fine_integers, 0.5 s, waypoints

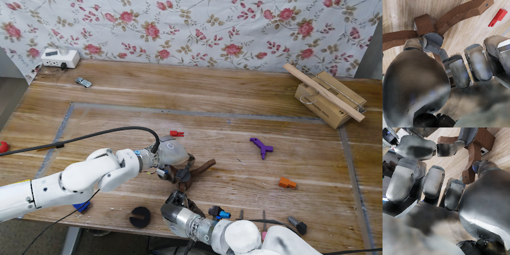R 384 17 62, 70 5 -71, 8 -100 0, 15, tips 33 -146 241, 32 -170 241, 29 -143 144, 51 -138 138, 63 -148 117. L 471 21 69, 6 -9 -99, 86 -50 10, 32, tips -44 149 230, -43 192 230, -14 157 133, 6 159 130, 23 168 117. Camera 36 -36 891, 60 4 -80, 6 -100 0
38360,1733,6222,-28775,-1162,-11855,1500,3340,-14629,24132,3194,-17029,24132,2861,-14282,14443,5080,-13850,13772,6313,-14826,11702,47110,2055,6947,26328,15131,136,3157,-4360,14933,22953,-4320,19216,22974,-1408,15723,13288,570,15937,12993,2345,16841,11707

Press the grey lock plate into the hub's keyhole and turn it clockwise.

38355,1696,6161,-28825,-1106,-11852,1380,3339,-14628,24134,3193,-17035,24135,2860,-14282,14443,5080,-13850,13772,6313,-14826,11701,47626,2944,6726,28683,10329,17,0,-4361,14925,22956,-4319,19212,22974,-1411,15727,13283,572,15933,12997,2345,16842,11706
